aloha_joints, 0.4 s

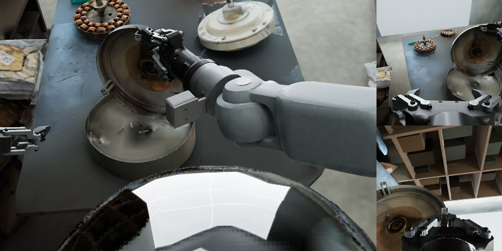R joints 33 71 -82 78 19 -14 19, 733 150 262, 77 64 -8, 14 -4 99, 12. L joints 86 -1 -54 -118 -96 31 -16, 546 328 227, 80 -21 -56, -26 -97 -1, 101. Camera -12 -1 866, 65 7 -76, 5 -100 -5
[1.493, -0.018, -0.950, -2.066, -1.670, 0.533, -0.274, 1.00, 0.575, 1.241, -1.429, 1.356, 0.327, -0.244, 0.326, 0.12]

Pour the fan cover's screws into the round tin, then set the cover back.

[1.493, -0.018, -0.950, -2.066, -1.670, 0.533, -0.274, 1.00, 0.517, 1.250, -1.210, 1.269, 0.624, -0.445, 0.169, 0.00]
